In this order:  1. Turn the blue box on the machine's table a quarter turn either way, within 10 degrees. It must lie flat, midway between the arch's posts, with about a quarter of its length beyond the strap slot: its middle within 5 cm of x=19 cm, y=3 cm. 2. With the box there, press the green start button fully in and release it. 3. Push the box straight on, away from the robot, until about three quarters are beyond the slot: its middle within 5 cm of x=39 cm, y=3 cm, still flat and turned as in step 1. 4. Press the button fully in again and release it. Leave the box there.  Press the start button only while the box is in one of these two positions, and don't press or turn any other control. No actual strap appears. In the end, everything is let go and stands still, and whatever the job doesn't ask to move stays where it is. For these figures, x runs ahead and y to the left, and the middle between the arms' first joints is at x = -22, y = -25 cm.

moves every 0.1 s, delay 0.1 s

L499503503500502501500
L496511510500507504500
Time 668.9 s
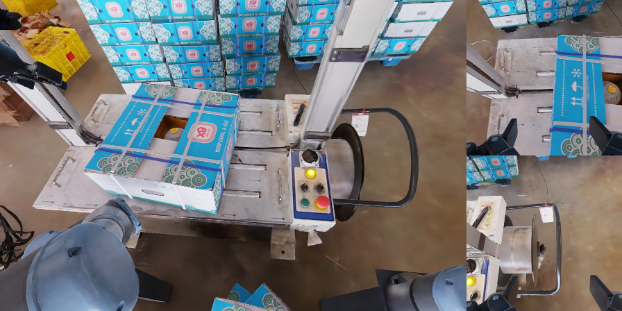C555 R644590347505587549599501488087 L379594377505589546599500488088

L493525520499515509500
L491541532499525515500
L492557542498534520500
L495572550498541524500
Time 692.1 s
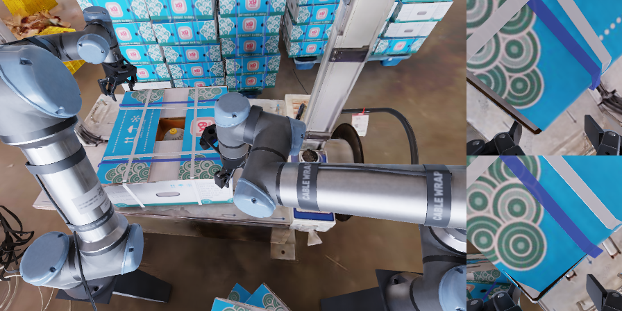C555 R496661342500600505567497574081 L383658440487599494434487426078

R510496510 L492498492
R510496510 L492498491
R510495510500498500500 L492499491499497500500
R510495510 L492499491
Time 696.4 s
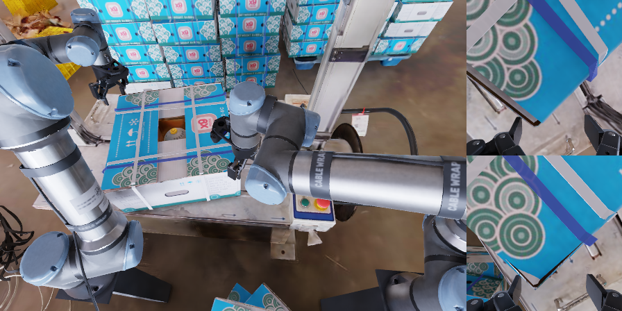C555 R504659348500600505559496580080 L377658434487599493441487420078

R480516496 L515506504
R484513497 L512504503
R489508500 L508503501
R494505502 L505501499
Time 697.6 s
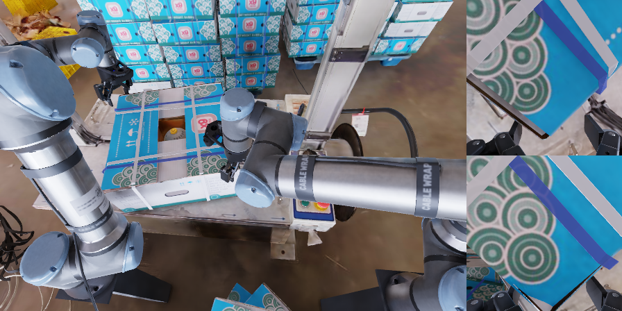C555 R499663349500600505559496581081 L380659434487599493442487420078

R505498505 L497499495
R506498506 L496499495
R507498506500498500500 L496499494500498501500
R508497507 L495499493
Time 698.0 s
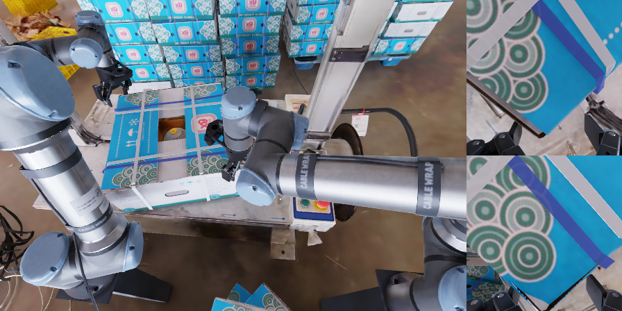C555 R500663349499600505558496582081 L380659433488599493443487419078

R508497508 L495499492499498501500
R509496509500498500500 L494499492499498500500
R509496509 L494499492499497500500
R509496510 L494499491
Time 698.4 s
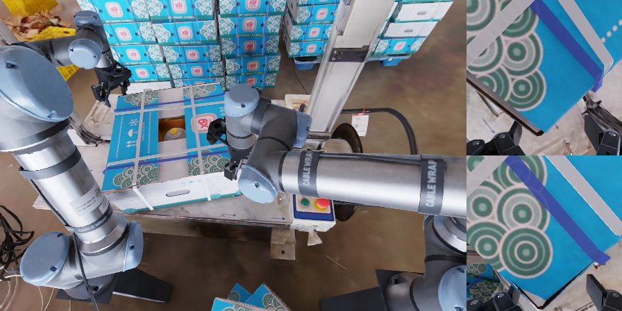C555 R501662351499600505556496583081 L378658432487599493444487418078

R509496510500498500500 L494499491
R509495510 L494499491500497500500
R509495510501498500500 L494499490
R509495510501498500500 L494499490
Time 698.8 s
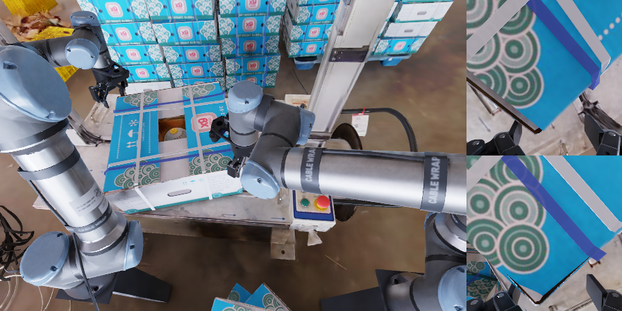C555 R503661352499600504555497583081 L377658431487599492446487417078

R509495510501497501500 L494499490500497500500
R509495510 L494500490
R509496511 L494500490
R508496511501498500500 L494500491499497500500
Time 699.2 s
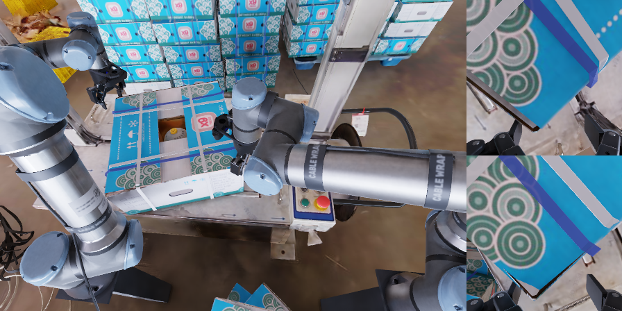C555 R506661354499600505553497585081 L375658429488599493447487416078

R508496511501498500500 L494500490
R508495511 L494499490499497500500
R509495511500498500500 L494499490
R509495511500498500500 L495499490499497500500
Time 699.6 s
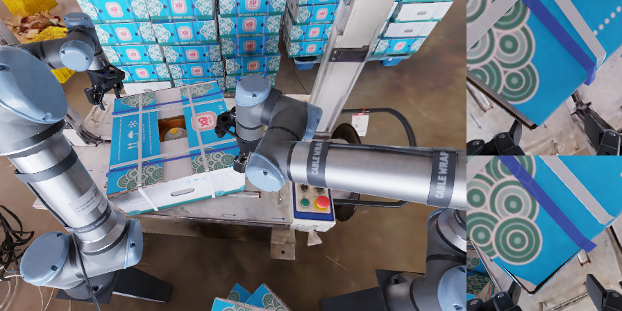C555 R507660356499600505552496586081 L374658428488599492449487415078

R508495511500497500500 L495499490
R508495511 L495499490
R508495511 L495500490499497500500
R500500500500500500500 L500500500500500500500
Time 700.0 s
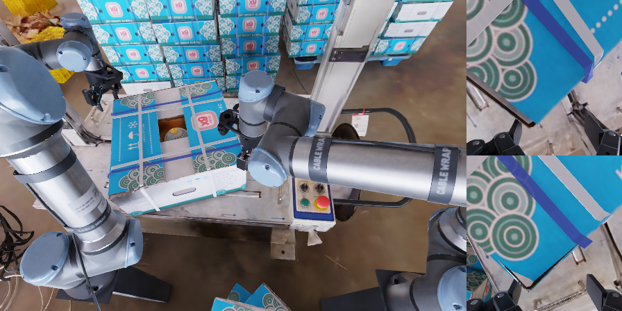C555 R509659357499600504550497587081 L373658426488599492451487414078

R500500500
R495502495
R495502495
R496502496
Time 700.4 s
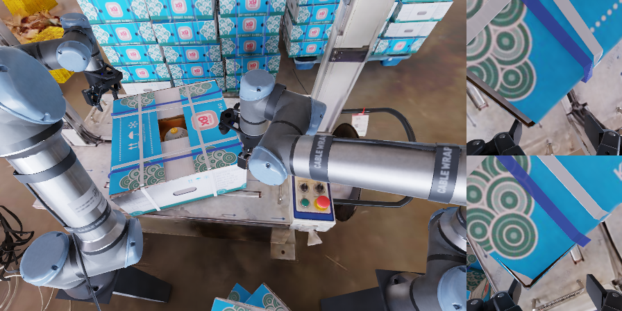C555 R510659358499600504550497587081 L372658426488599491451487414078

R498502497
R499502499
hold
hold
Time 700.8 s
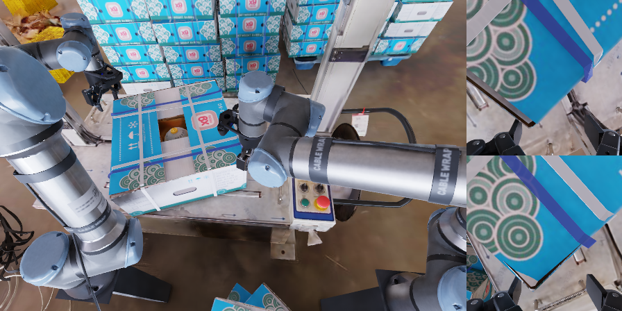C555 R509659357499600504550497587081 L372657426488599491451487414078

hold
R495504498 L501501502500500499500
R491508495 L501501504501500498500
R487511493 L502501506501500496500
R488510494 L501501506501500497500
R488510495 L506503506501500496500
R489509496 L511505506501500496500
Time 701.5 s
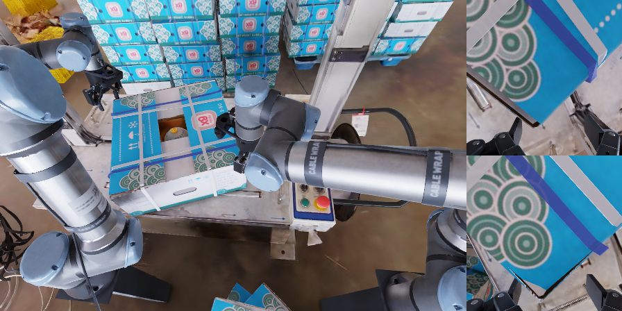C555 R507661356499600504550497587080 L373658427490599492450488414078

R488509496 L515507506501500496500
R488508496 L517507506501500496500
R491505499 L514505504
R494503501 L509503501
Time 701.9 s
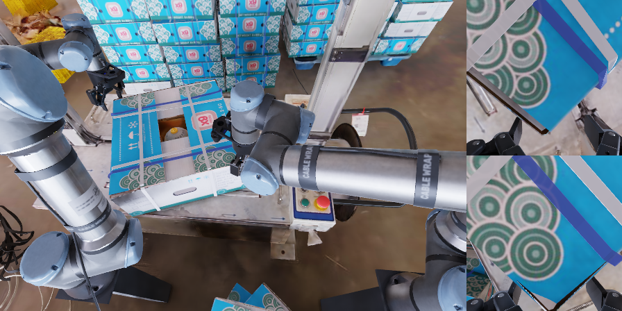C555 R504664355499600504550497587080 L376659428493600493450490414078

R496500503 L505501498
R498499505 L502500496
R500498505501499501500 L500500495
R502498506 L499498495
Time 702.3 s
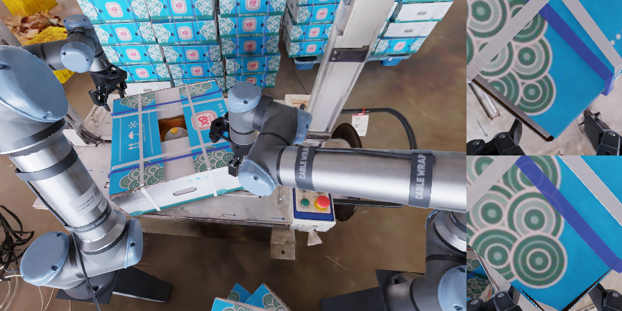C555 R503664355499600504550497587080 L378660429495600493449491414078

R503498505 L497498495
R504497505 L496498495
R504497505500499500500 L496499495500499500500
R504496505 L496499495
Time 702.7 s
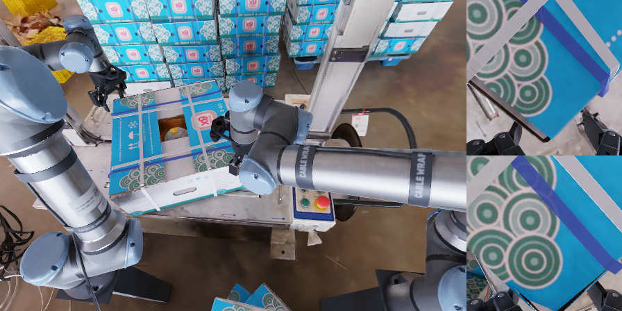C555 R503664356499600505549496587081 L378659428495600493449491414078

R505496506500498500500 L495499494500498500500
R505495507 L495499494
R506495508 L495499493
R506494509 L494499493500497500500
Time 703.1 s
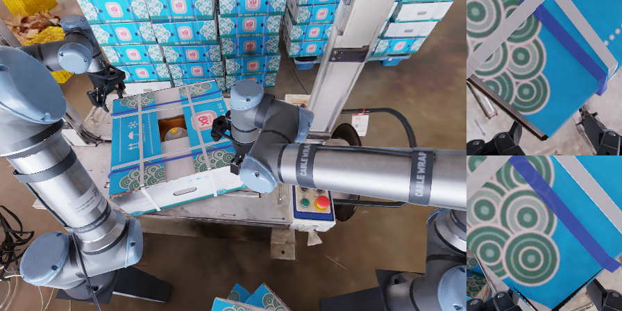C555 R504664356499600504548497588081 L377659427495600493450492414078

R507494510501498501500 L494499492
R507494510 L494499491500497500500
R507493511 L494499491
R507493511501498501500 L493499490499497500500
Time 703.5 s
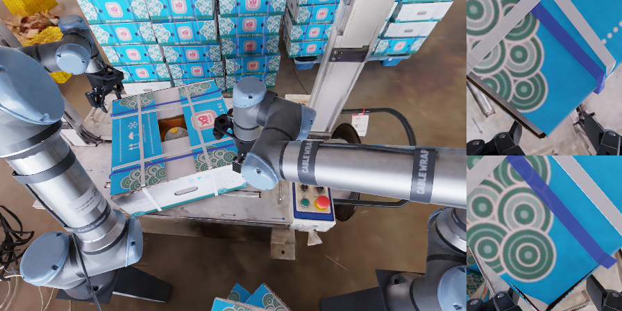C555 R506663358499600504547497588081 L376659426495600494452492413078

R507493511 L494499490
R508494511501498500500 L493499490499497500500
R508494511 L493499490499497500500
R500500500500500500500 L500500500500500500500
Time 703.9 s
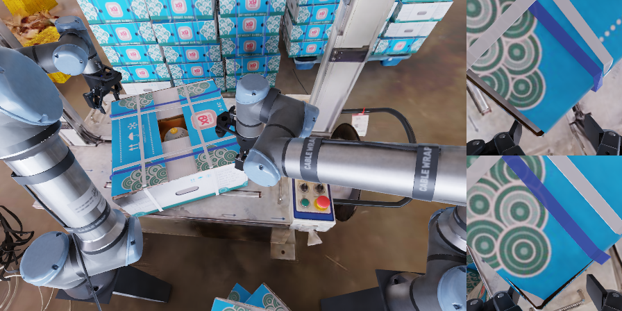C555 R507663359499600504545497589081 L375659425495600493453492412078

R500500500
hold
hold
hold
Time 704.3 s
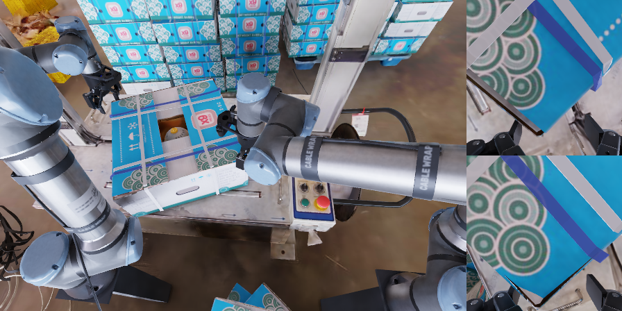C555 R508663360499600504545497589081 L374659425495600493453492412078

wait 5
R500500497 L499500503
R500501494 L499501506
R495503492 L502502507
R489504492501501500500 L506504507
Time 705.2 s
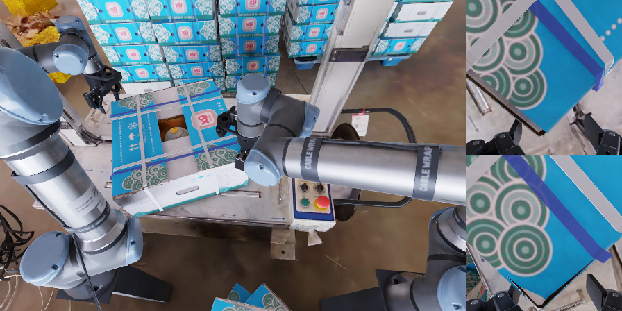C555 R508663359499600504545497589081 L375659425495600493453492412078

R489503493 L506504505
R491503497 L505503502
R494502500 L503501499
R496500503 L501499497
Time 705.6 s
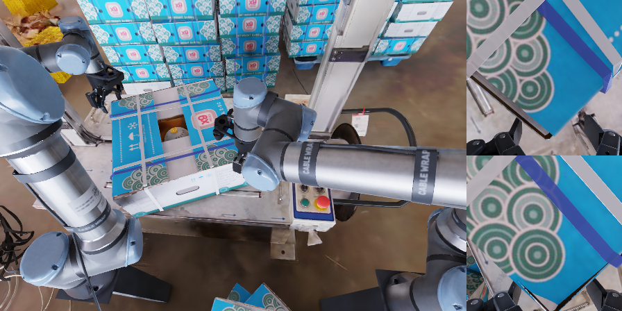C555 R505664357499600505546497589081 L376660426495600493453492412078

R498498505 L500499496
R500498506 L499498495
R502498506 L498498495
R503498506 L497498495
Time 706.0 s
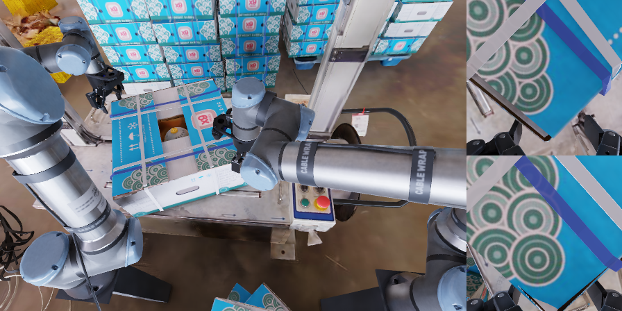C555 R505664358499600505546496589081 L376660426495600493453492412078

R504498506500499500500 L497499495500499500500
R504498505 L496499495
R504497506500498500500 L496499495500498501500
R505497507 L496499494
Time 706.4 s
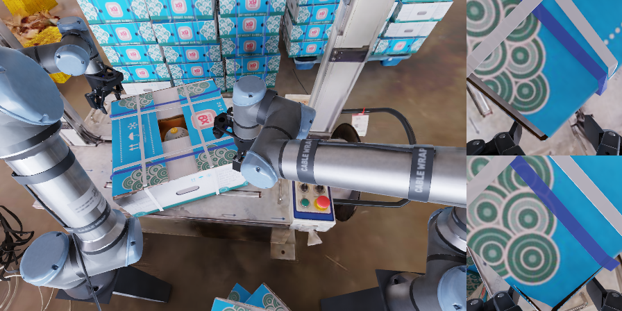C555 R505663359499600504545497589081 L376659425495600493453492412078

R506496508 L496499493
R506496509501498500500 L495499492499498500500
R507496509 L495499492
R507495510 L494499491499497500500
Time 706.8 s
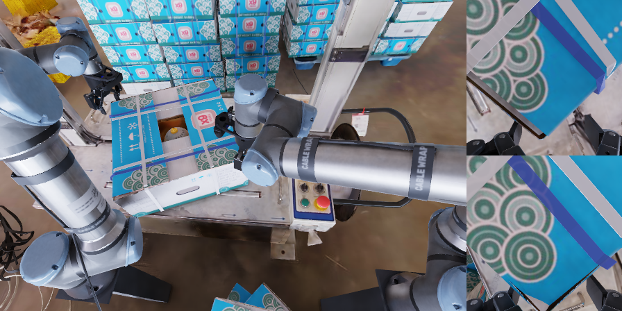C555 R506663360498600504544497590081 L375659424495600493454492411078

R507495510501498500500 L494499491
R508495511 L494499490
R508494511501498500500 L494499490500497500500
R508494512 L494499489
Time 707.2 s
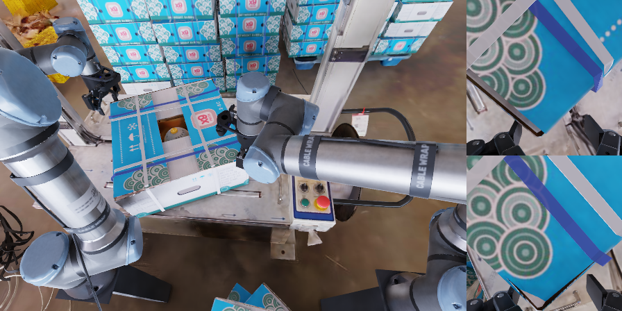C555 R508663361499600504542497590081 L374659423495600493456492411078

R508493512501498500500 L494499489500497500500
R507493512501497500500 L494499489
R507493512 L494499489499497500500
R507493512 L494499489499497500500
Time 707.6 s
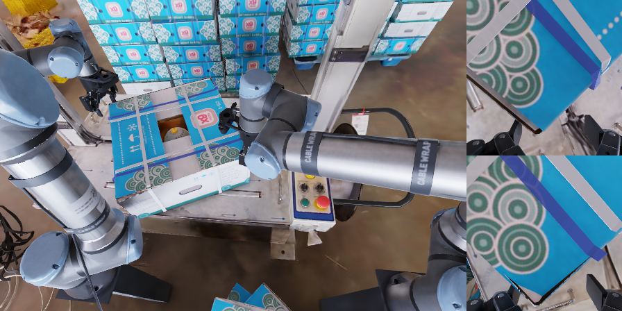C555 R510662363499600504541497591081 L372659421496600493458492410078

R507493513501498501500 L494499489499497500500
R507493513501498501500 L494499489499497500500
R507493513 L494500489
R507492513501497501500 L494500489500497501500
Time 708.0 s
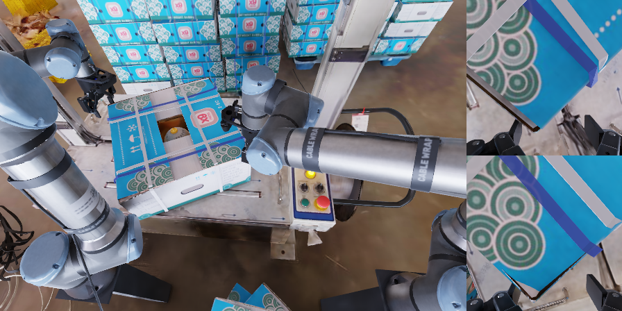C555 R512661365499600504539497592081 L371658419496600493460492409078

R500500500500500500500 L500500500500500500500
R500500500
R499501498
hold
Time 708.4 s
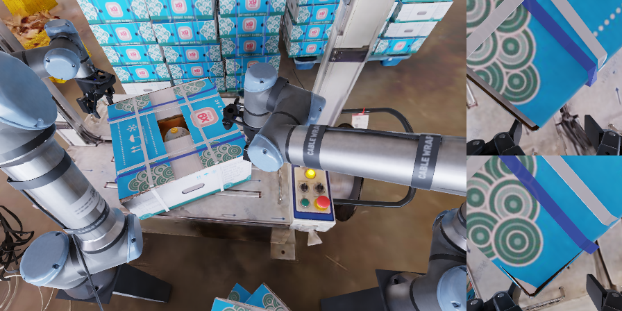C555 R512661366499600504538497592081 L371658419496600493461492408078

hold
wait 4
R499500498 L499501503501500498500
R499501495 L499501506501500497500
R494504493 L502504507502500496500
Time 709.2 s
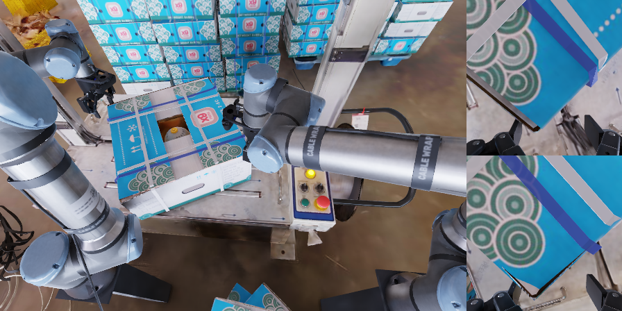C555 R512661366499600504539497592081 L371658419496600493460492409078

R490506492501500501500 L504506507502500496500
R485507491 L507507507502500496500
R487507493 L507507505502500496500
R490505496 L505505502
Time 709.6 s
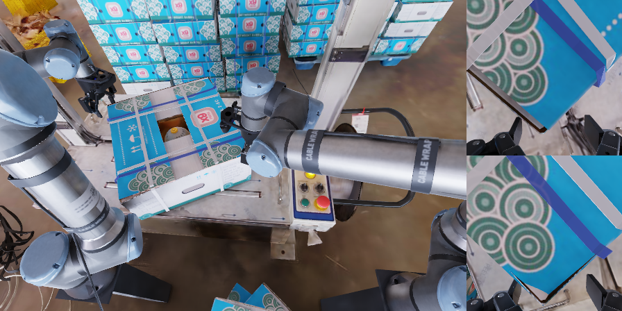C555 R510662364498600505539496592081 L372659421500600494460495409078

R494503500 L503503498
R497501503 L501501496
R498499505 L500500495
R500498505 L499499494
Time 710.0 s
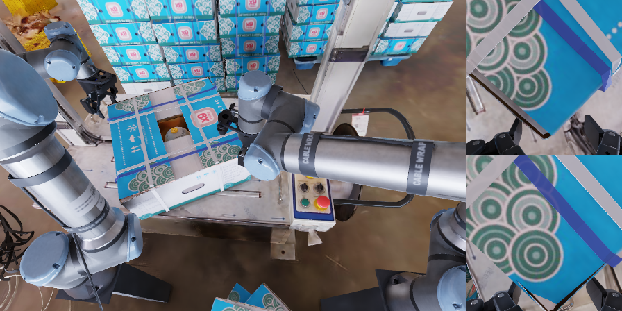C555 R508663363498600505539496592081 L373660421502600495459496409078

R502498506 L498498494500499500500
R503498506 L498499494
R503498506500499500500 L497499495500498501500
R503498506 L497499495
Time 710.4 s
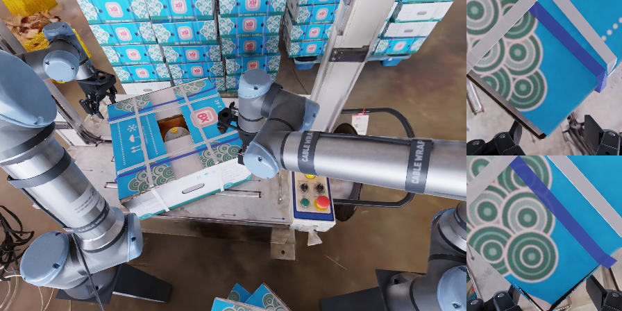C555 R508663365498600505539496592081 L373660420502600495460496409078

R504498505 L497499494
R504498506500498500500 L496499493500498500500
R505497507 L496499493
R505497508 L496499492500498500500
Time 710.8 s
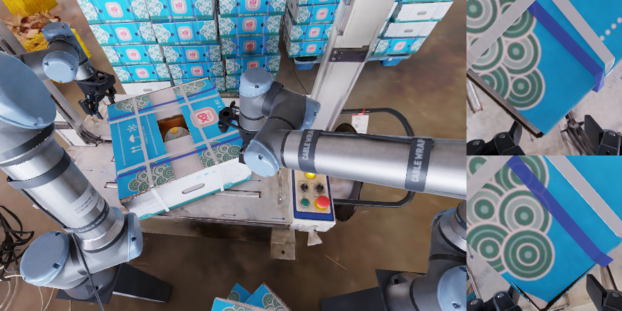C555 R509663365498600504537497593081 L372660419502600495461496408078

R505496509500498500500 L496499492
R506496510 L496499491500497500500
R506495511501498500500 L495499490
R506495511 L495500490499497500500
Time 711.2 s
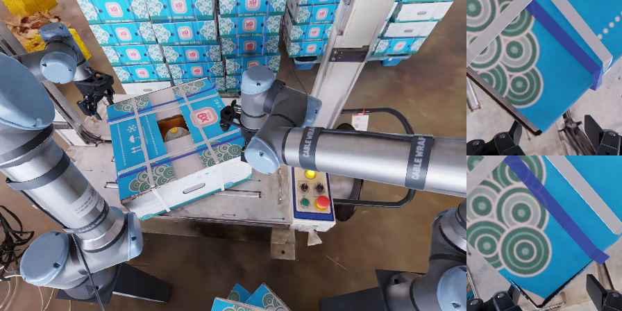C555 R510662366498600504536497593081 L372660418502600496462497407078

R506495512501498500500 L495500489
R506495512501497500500 L495500489499497500500
R507495512 L495500489
R507495512 L495500488499497500500
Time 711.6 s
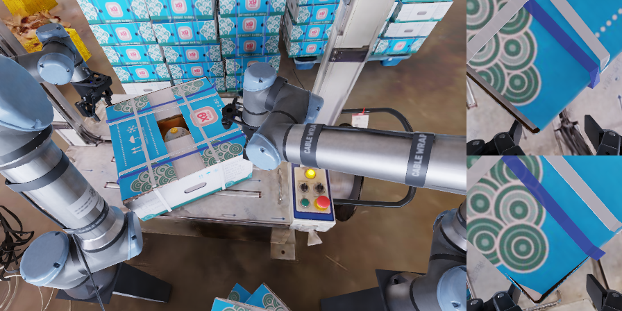C555 R512661368498600504534497594081 L370659416502600496464497407078

R500500500500500500500 L500500500500500500500
R500500500
R496502495 L503501505
R496502495 L503501505
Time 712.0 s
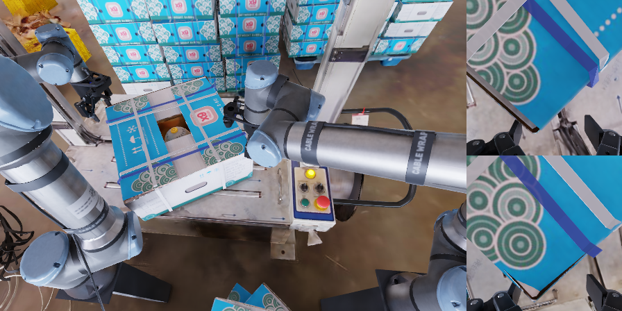C555 R513661369498600504533497594081 L370659416502600496465497407078

R497502495 L503501505
R498501497 L501500504
L500500502
hold
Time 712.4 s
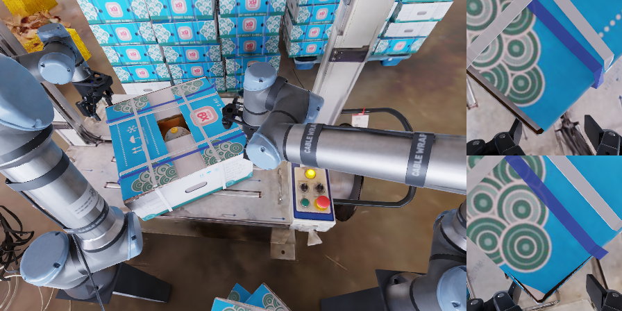C555 R512661368498600504534497594081 L371659417502600496464497407078

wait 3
R497503496 L502501502
R495506493 L504502504
R492509492 L506503505
R490511491500501500500 L507503506
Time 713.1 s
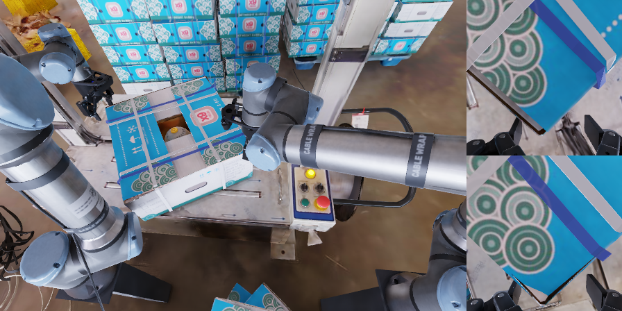C555 R511662368498600504534497594081 L371660417502600495464497407078

R492509495 L506502503
R494506498 L504501500
R497503502 L503500498
R498501504 L502499496
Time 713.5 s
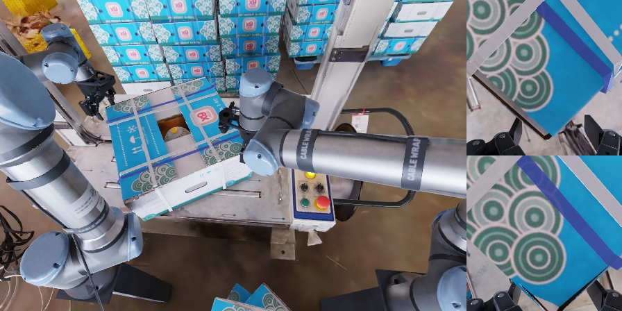C555 R509664366498600504534497594080 L373660418502600496464497407078

R500499505 L501499495
R501499505 L500498494
R503499505500499500500 L499499494
R503499505 L498499494499499500500
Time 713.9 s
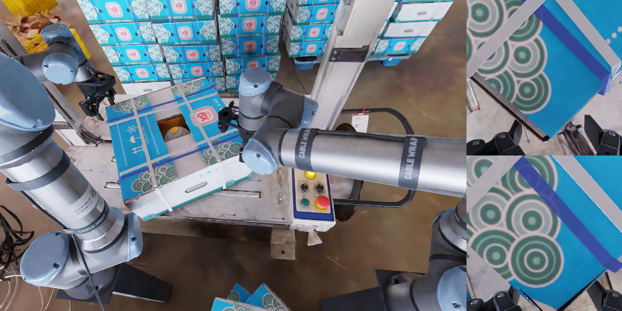C555 R509664367498600504535497594080 L373660418502600496464497407078

R504499505 L497499494
R504499505500498500500 L497499494
R504498506 L497499493499498500500
R505498507 L497499493
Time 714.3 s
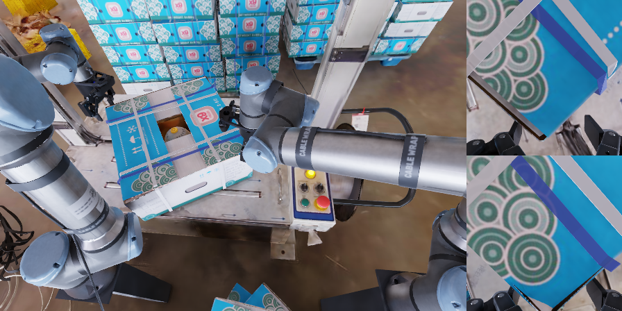C555 R509663368498600504533497594081 L372660417502600495465496406078

R505497508 L497500492
R505497509501498500500 L496500491500498500500
R506497510 L496500490
R506497510 L496500490500498500500
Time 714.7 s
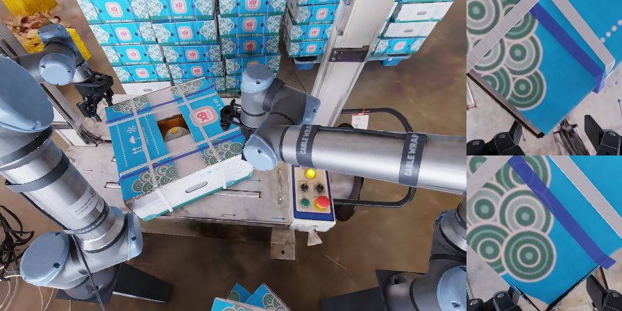C555 R510663369498600504532497595081 L372659416502600495466496406078

R506496511501498500500 L496500489500497500500
R507496511 L496500489
R506495512501498500500 L496500489
R506495512501498500500 L496500488499497500500
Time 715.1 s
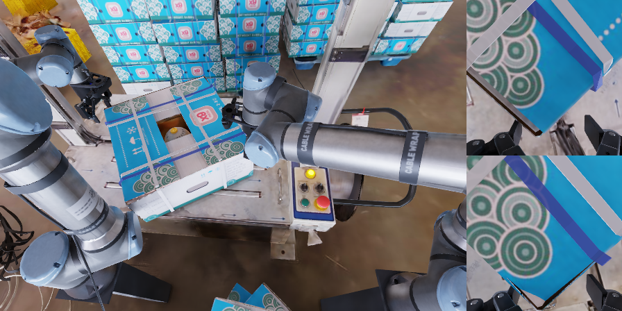C555 R512663370498600504530497595081 L371659414502600496468497405078

R506495512501497500500 L496500488
R506495512 L496500488
R506495512 L496500488499497500500
R506496512500498501500 L496500488
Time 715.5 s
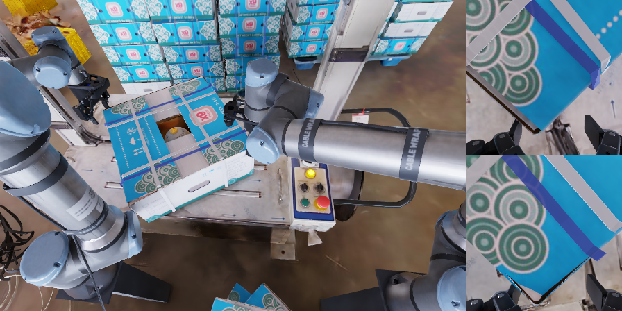C555 R513662372498600504529496596081 L370659412502600496470497405078

R506496512 L496500488
R506496512500498501500 L496500488499497500500
R505496512500498500500 L496500488
R505496512501497500500 L496500488
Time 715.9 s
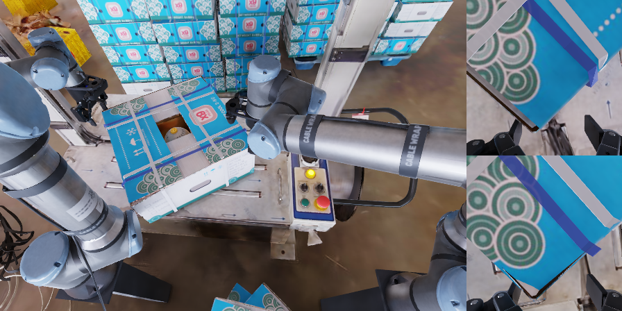C555 R515661374497600504527497596081 L368659410502600496472497404078

R505496512 L496500488499497500500
R505495512 L496500488
R505495512501498500500 L497500488
R505496512 L497500487499497500500
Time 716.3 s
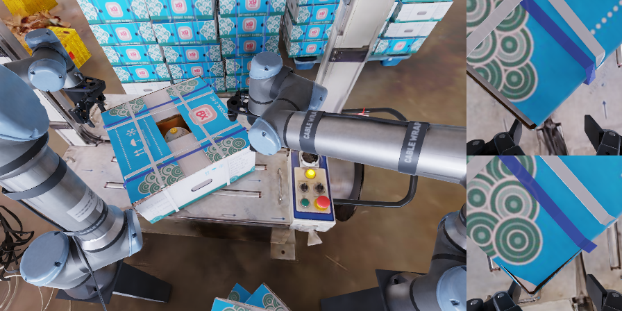C555 R516660376498600504525497597081 L367659408502600496474497404078

R505496512500497500500 L497499487
R505496512 L497499487499497499500
R505496512 L497499487498497499500
R505496512501498500500 L497499488498498499500
